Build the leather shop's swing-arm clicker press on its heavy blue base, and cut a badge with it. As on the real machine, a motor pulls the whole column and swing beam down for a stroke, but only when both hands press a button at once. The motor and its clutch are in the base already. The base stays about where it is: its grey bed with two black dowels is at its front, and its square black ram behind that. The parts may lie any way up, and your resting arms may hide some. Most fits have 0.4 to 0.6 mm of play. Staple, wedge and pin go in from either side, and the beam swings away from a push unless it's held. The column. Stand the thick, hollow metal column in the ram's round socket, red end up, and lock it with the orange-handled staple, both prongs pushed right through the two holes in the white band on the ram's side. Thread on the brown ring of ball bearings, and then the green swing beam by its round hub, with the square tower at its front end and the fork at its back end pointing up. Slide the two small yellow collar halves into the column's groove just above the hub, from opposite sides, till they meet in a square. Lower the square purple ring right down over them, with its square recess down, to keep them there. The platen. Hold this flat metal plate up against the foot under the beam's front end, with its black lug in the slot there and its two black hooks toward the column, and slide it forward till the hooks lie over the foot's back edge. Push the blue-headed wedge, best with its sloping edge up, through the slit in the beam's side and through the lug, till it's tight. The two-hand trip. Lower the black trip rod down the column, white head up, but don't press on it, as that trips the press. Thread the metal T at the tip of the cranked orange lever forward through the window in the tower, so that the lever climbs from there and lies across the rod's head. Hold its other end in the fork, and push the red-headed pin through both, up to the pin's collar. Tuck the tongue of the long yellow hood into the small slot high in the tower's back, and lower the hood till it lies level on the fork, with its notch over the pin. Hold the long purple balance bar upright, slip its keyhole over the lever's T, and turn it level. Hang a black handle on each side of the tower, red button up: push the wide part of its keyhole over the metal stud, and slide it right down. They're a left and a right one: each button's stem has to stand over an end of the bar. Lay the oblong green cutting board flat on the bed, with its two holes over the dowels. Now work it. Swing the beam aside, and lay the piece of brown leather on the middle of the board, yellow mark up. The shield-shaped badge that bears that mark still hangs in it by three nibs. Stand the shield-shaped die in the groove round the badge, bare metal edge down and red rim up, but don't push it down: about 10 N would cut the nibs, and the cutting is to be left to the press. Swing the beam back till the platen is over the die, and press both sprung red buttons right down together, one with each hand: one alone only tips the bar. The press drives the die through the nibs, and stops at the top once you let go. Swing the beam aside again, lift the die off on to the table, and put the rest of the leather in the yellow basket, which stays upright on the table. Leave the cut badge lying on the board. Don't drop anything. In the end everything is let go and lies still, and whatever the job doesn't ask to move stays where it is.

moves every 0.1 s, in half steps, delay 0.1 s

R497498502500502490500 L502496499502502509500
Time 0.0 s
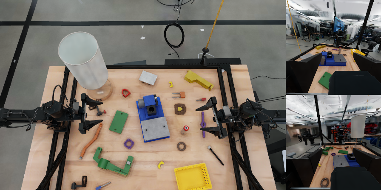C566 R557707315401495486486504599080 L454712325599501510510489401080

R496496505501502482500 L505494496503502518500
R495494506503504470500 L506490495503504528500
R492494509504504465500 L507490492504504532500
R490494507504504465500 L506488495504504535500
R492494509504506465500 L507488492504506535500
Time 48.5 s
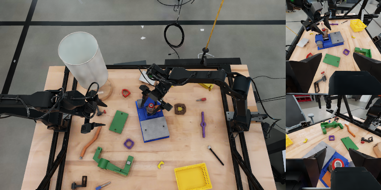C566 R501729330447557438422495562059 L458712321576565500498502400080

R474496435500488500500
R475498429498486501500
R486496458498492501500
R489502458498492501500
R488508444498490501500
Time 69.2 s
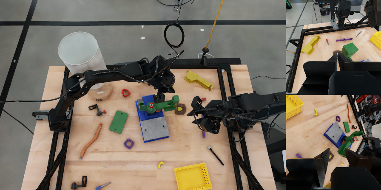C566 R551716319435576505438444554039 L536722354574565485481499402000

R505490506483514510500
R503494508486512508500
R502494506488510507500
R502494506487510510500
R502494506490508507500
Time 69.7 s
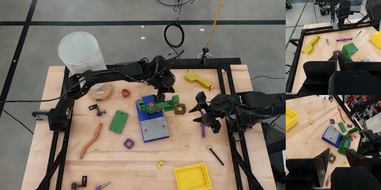C566 R552713321429571503450447569039 L536722354574565485481499402000

R502494506490508507500
R502492506489510508500
R502498503491508504500
hold
hold
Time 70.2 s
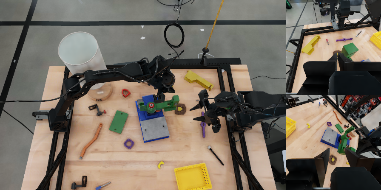C566 R552712322426567502458451576039 L536722354574565485481499402000

hold
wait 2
L503498490501500502500
L505494484500498503500
L508496477
L508496477500502503500
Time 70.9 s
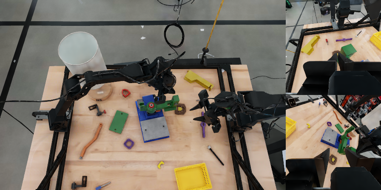C566 R552712322426567502458451576039 L537721352574566486482499402000

L508496467500506500500
L507494462502506496500
L505498449500510497500
L505496436500512497500
L502498439502512499500
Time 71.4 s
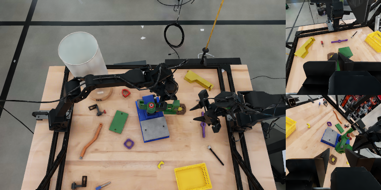C566 R552712322426567502458451576039 L539721343573566482476500403000

L497502442500512500500
L493500458500508500500
L493500468500506500500
L495500476
L496500481500504500500
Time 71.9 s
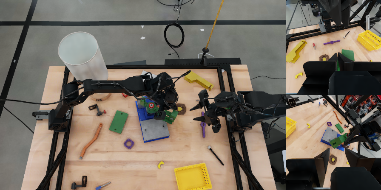C566 R552712322426567502458451576039 L538721331572566477469500405000

L497496500
L500490513
L500490513
L491488512
L482482513
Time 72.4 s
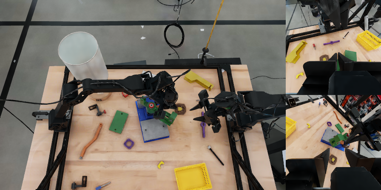C566 R552712322426567502458451576039 L537719332572565476468499405000

L487488510
L494496505
L499500498
hold
hold
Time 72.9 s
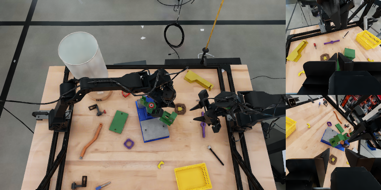C566 R552712322426567502458451576039 L535717333571566476468499405000

hold
hold
R496516525496506495514 L471498494504500499500
R494532549496514491514 L443496490507496500500
R493542560493516488509 L429496488507494500500
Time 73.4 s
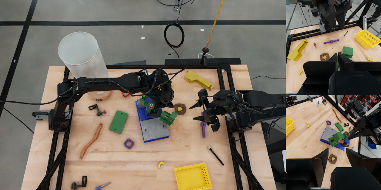C566 R552714325427569503459453578048 L531717332572566476468501405000

R493542560492516489500 L427492489507494500500
R493542560490514490500 L428492491507496500500
R491540559488512491500 L428492491509496498500
R493540560487512492500 L429494488509496498500
R493540560487512492500 L429496488507494500500
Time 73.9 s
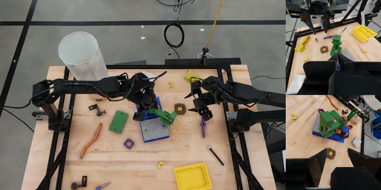C566 R550724340435575506466463587053 L513714330573566484472508404000

R491540559488512494500 L429494488507496500500
R491540559486510495500 L426498488508496501500
R490538560486510498500 L427496489509496498500
R490538560486508501500 L427498489509498498500
R491540559486506501500 L427500489507498500500
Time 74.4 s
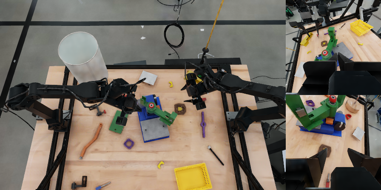C566 R547735355439579503473476593053 L495712326574567491475515404000

R490538560486506501500 L427498489507498500500
R490538560484504502500 L426502488509498498500
R490538560485504504500 L426502488509498498500
R490536560486502505500 L427504489507498500500
R491536554486500505500 L433502490507500500500
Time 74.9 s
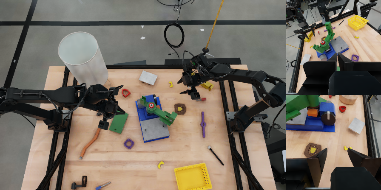C566 R545744370437578495478488597053 L477711323575566497476522405000

R493530548488502507500 L443502490506502498500
R493522538491502504500 L454500492
R494520529492500503500 L464502495504500499500
R496512521 L475502496
R498510517497500502500 L479502498
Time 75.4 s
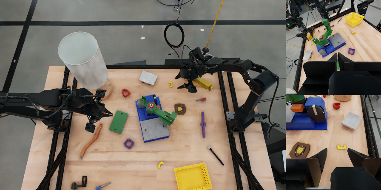C566 R544751380435575489479496598053 L465711321576565499476526407000

R496510515 L482500499502500499500
R496508515497500502500 L483500498
R497506512 L486502498
R497504510497500502500 L487502500503500500500
R499506508 L489500498
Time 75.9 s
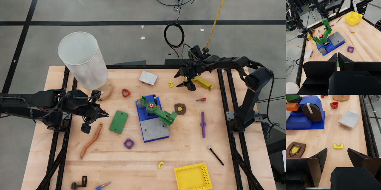C566 R543753384433573487480498598053 L461711320576565499475528407000

R499506508 L489500498
R499504508498500501500 L490500500
R498504507 L492502499
L497502500
hold
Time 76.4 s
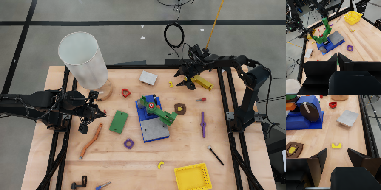C566 R543754385433573486480500598053 L458711320576565500475529408000

hold
hold
R489510498
R479520496
R482520496501498502500
R486516498
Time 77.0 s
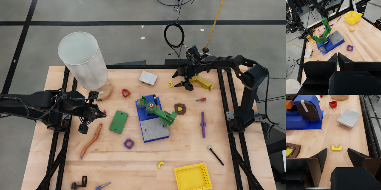C566 R540757385432572486479499598053 L458711320576565500475529408000

R488514497
R488514497
R489510498
R494508499
R494506499
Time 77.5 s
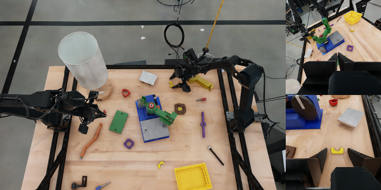C566 R537760384432572486479499598053 L458711320576565500475529407000

R494506499
R493506498
R493508498
R496506498
R500504500
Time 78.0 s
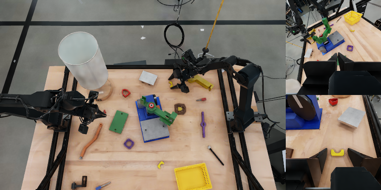C566 R535761384432572486479499598053 L458711320576565500475529407000

hold
hold
hold
R498500501500500500460
R499500498499500498460
R500500500500500500460
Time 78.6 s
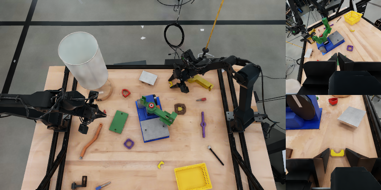C566 R535762384432572486479499598038 L458711320576565500475529407000

R500500500500500500466
R502500499500500500466
R502500499500500500466
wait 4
R500480500
R500460500
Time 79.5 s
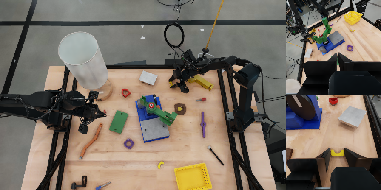C566 R535761384432572486479499598035 L458711320576565500475529407000

R486440478500488500490
R474434455502474499490
R463438438502464499490
R462446436502460499490
R460450433502460499490
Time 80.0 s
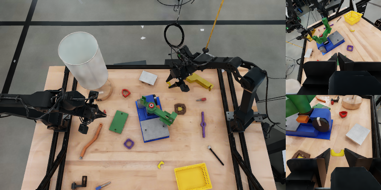C566 R530747375437573475462499592035 L458711320576565500475529407000

R460450433502460499490
R461450434503460500490
R461450434501460502490
R460450433501460502490
R460450433498462501490
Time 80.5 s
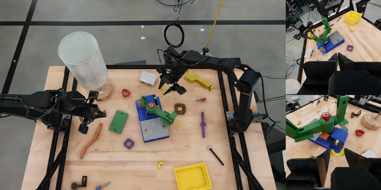C566 R520735358449574455432498573035 L458711320576565500475529407000

R464452435498462501490
R463454438500464503490
R475476459500478503490
R486496478500490500490
R493506490
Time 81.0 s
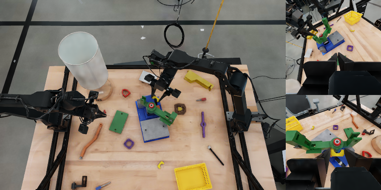C566 R513725344462573443415497552035 L458711320576565500475529407000

R494504492500498500490
R495504494
R495506494500498500490
R494504492
R494504492500498500490
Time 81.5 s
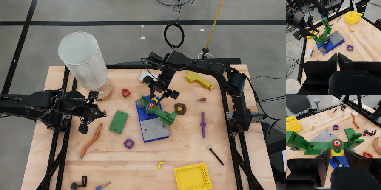C566 R511727342463573442414497551035 L458711320576565500475529407000

R498502497
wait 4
R499504498
R499508498
R499510498
R499510498
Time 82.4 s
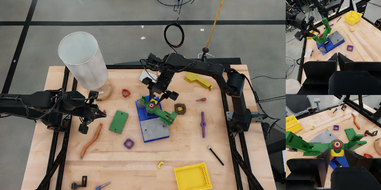C566 R511728342463573442414497550035 L458711320576565500475529407000

R499506498
hold
hold
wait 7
R497504500
R496508495502498499490
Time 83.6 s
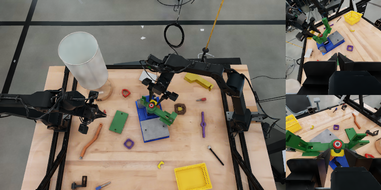C566 R510729341463573442414497550035 L458711320576565500475529407000

R496506491
R494504492
R494502492
R495502494
R496502491
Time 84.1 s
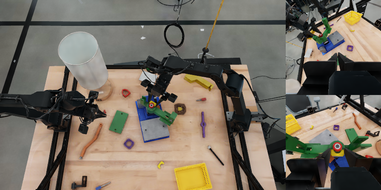C566 R509730340464573442413496550035 L458711320576565500475529407000

R496502491
R498502494
hold
hold
hold
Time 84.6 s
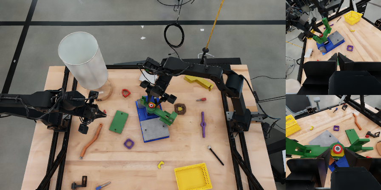C566 R508730338464573442413497550035 L458711320576565500475529407000

hold
R501502502500500500514 L519512486498506501540
R500502500498500501511 L537526472497512502540
R500502500500500500510 L548534464495514504540
L550538460494514505523
L547534463494514502510
R505490506 L547534463494514502500
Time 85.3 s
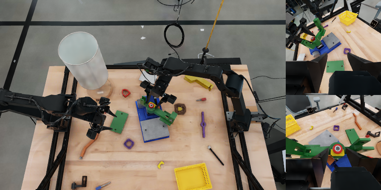C566 R509730338464573442413497550045 L468718313574567491466525409051

R511480514 L550534463495512504500
R512478519 L548532464495512504500
R521472514506502501500 L547534463495512504500
R532466506512506499500 L551534462492512503500
R536466501513508498500 L547532463494510505500
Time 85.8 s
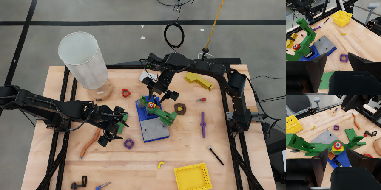C566 R512725341464575444414496551045 L480728304570569480456519412052

R540472493516512498500 L548534464495510504500
R546474481520514500500 L551534462495510504500
R544476479521516502500 L548532464494510502500
R543478478520516503500 L547532463495510504500
R546480478521518504500 L550534460494510505500
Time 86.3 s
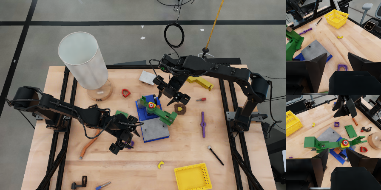C566 R522718338459582461420487558045 L493737295566570471448514415052

R545482477519518506500 L550532463494508505500
R543484478516518508500 L548532464494508505500
R546486475516518511500 L550534463495508504500
R545488477516518511500 L547530463495510504500
R548492474514520515500 L548532461495510504500
